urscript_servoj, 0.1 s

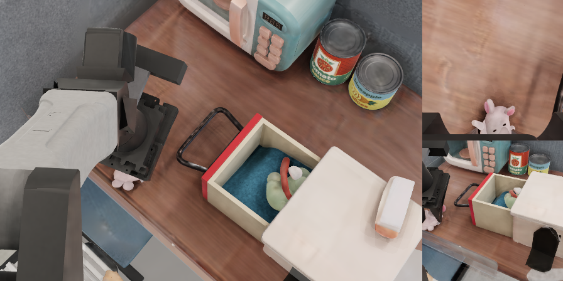R joints 38 88 40 -26 6 19, 197 149 14, 28 9 -95, 31 -95 1, 42. Camera 70 -109 770, 28 25 -93, 66 -75 0
servoj([0.6633, 1.5363, 0.6983, -0.4513, 0.1057, 0.3278])
rq_move(109)

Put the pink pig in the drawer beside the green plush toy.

rq_move(255)
